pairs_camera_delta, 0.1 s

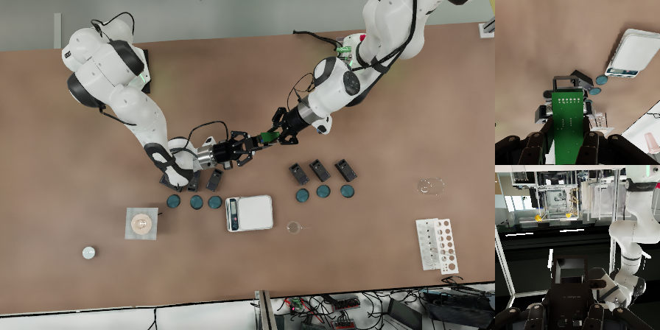R 37 -81 1275, 94 -24 -26, -22 -97 10, 41. L 88 -101 1209, -57 36 74, 31 93 -21, 35. Camera 1525, 0 -11 -99

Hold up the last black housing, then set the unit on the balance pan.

R: position x=+0 y=+0 z=+0 rotation rx=+0.0 ry=+0.0 rz=+0.0 grip=-40 | L: position x=-1 y=+1 z=+4 rotation rx=-0.9 ry=+0.2 rz=-1.4 grip=-35
